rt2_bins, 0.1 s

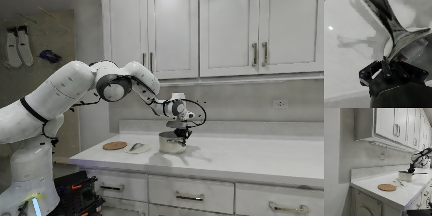R 762 -43 72, 22 8 -97, -30 96 1, 5. Camera 94 -683 356, 60 80 -5, 80 -60 -2

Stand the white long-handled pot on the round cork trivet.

0 128 128 128 128 128 128 255
